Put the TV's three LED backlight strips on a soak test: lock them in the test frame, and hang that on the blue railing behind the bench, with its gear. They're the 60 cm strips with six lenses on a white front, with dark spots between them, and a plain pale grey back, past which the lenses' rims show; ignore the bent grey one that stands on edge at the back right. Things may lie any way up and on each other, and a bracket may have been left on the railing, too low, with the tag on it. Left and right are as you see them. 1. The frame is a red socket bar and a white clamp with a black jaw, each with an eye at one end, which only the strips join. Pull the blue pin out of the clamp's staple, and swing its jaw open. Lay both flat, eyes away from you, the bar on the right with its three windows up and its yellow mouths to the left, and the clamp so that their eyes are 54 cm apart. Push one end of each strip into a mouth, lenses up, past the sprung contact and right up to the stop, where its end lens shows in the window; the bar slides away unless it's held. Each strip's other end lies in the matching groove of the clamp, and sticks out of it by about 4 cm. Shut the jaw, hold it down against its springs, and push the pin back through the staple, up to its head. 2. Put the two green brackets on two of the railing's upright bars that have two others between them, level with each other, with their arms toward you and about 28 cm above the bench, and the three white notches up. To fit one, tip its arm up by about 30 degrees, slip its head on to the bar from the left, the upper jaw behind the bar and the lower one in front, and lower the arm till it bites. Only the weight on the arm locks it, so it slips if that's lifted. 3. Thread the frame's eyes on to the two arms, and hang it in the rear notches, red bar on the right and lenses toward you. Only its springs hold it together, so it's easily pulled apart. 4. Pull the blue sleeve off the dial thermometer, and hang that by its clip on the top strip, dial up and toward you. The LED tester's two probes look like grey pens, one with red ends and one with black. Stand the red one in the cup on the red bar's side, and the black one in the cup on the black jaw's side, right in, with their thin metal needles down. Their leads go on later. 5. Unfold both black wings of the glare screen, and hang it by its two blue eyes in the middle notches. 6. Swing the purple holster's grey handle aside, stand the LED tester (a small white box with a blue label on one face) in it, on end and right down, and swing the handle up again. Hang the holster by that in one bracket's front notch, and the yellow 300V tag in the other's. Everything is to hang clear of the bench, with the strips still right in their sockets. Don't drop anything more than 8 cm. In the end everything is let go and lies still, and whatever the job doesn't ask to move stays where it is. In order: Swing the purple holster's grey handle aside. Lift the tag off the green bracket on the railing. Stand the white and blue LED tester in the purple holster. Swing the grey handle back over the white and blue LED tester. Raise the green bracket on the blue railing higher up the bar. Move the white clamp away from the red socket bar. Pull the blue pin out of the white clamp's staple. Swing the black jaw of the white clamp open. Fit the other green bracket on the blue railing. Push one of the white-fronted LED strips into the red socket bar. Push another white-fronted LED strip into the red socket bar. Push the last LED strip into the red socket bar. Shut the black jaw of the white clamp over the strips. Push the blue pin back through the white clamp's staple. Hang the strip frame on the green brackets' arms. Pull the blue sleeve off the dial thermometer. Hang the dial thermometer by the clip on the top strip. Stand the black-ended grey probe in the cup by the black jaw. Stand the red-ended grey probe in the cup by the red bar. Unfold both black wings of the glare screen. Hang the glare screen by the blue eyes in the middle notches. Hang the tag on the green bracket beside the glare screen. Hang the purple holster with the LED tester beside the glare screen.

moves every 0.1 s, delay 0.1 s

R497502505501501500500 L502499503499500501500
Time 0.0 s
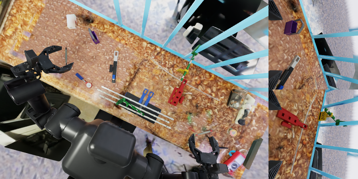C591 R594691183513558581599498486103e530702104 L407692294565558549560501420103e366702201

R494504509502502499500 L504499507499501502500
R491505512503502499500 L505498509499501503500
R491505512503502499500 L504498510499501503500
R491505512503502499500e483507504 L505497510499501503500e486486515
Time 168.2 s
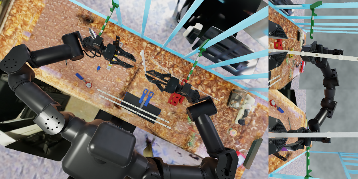C591 R512674265411512544545500590011e588649155 L498683277591510460460495409029e367653265

R500500503501500503491 L505504494500501497500
R500500503 L504503495
R500501503500500502491 L503503495500501498500
R500500503501500503491 L503502495
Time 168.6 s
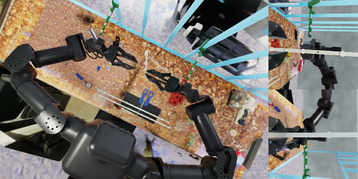C591 R512674266411509545545500589011e588651156 L500684276591506459459497409029e368654266

R500501502 L503503496500502498500
R500501502 L503502496
R500500502500500502491 L503502496
R500500502 L502502497500501499500
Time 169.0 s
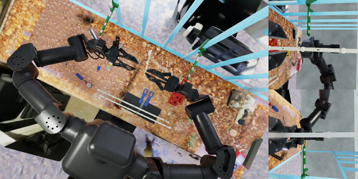C591 R512673266411505545545500589011e588651157 L501684274590504457457498410029e370656267

R500501501 L502501496
R500500501501500501491 L501502497500501499500
R500500502 L501501497
R499501502 L501502497500501498500
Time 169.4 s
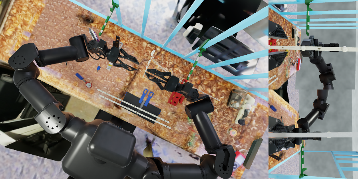C591 R512673267411504545545500589011e588652157 L502684274590503456456499410029e371656268

R499501501500500501491 L502501497
R500501501 L502503497
R500501502500500502491 L501502497
L501501497500501499500
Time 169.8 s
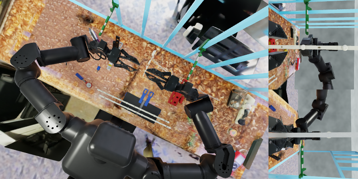C591 R512673267411503545545500589011e588652157 L502684273590502456456499410029e372657268

R500501501 L501501497
R500500501501500501491 L502502497500501499500
R500500502 L501501497
R500502501 L500501498
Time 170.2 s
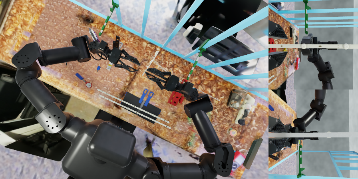C591 R512672267411501545545500589011e588653158 L503685272589501455455500411029e373657269

hold
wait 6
L504500497
L508500495
L509500494
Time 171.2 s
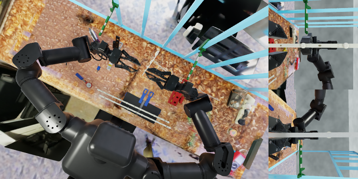C591 R512673267411501545545500589011e588653158 L504685272589500455455500411029e373658269

L508500495
L508500496
L507500496499500499500
L506500496
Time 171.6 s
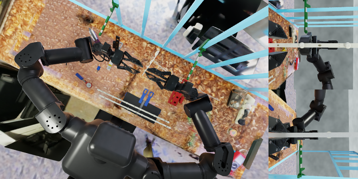C591 R512673267411501545545500589011e588653158 L507685270589500455455500411029e375658270

L506500497
L505500498
L505500498
L505500498
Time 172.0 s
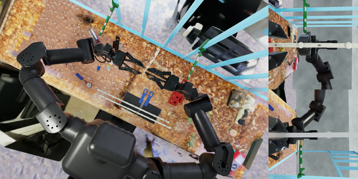C591 R512673267411501545545500589011e588653158 L509685269589499455455500411029e376659271

L504500498
L503499498
L503499498
L504499498
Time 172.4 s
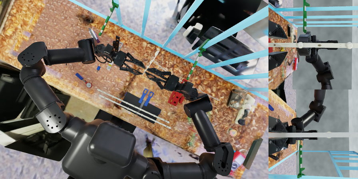C591 R512673267411501545545500589011e588653158 L510685268589499455455499411029e377659272

L504499499
L503499499
L503499499
L503499499
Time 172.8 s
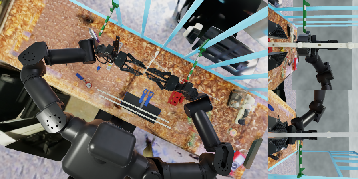C591 R512673267411501545545500589011e588653158 L511685268589499455455499411029e378659272

L503499499
L503499499
L503499499
L503499499
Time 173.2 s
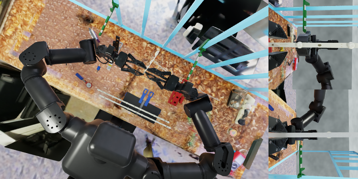C591 R512673267411501545545500589011e588653158 L512685267589499455455499411029e378659272

L503499499
L503499499
L502499500
hold
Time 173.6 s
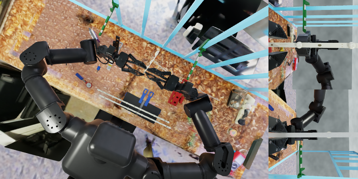C591 R512673267411501545545500589011e588653158 L513685267589499455455499411029e379659272

hold
hold
L501499500500500500470
L500499500500500500470
L500499500500500500480
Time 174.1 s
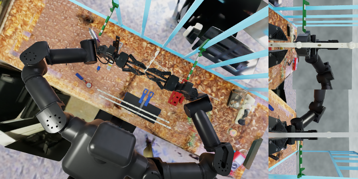C591 R512673267410501545545500590011e588653158 L513685267589499455455499411011e379659272

L500499500500500500490
L500499500500500500490
L500500500500500500490
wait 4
R500500500500500500521
R500500500500500501521
R500500500500500500518
